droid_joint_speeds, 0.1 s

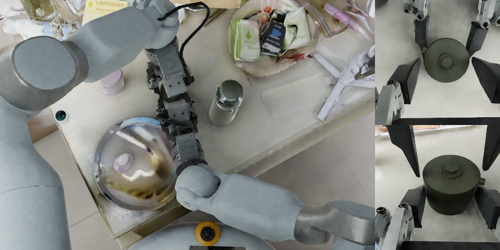R joints -38 82 -54 63 48 12 46, 488 105 21, 86 24 -46, 26 -96 -1, 54. L joints 161 77 -76 -57 -10 -31 47, 490 105 56, -19 -8 -98, -39 92 0, 63. Camera 150 53 1243, 20 1 -98, 3 -100 0

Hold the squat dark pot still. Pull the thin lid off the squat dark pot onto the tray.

[0.00, 0.00, 0.00, 0.00, 0.00, 0.00, 0.00, 0.71, 0.03, 0.03, 0.00, 0.09, -0.05, -0.07, 0.04, 0.63]
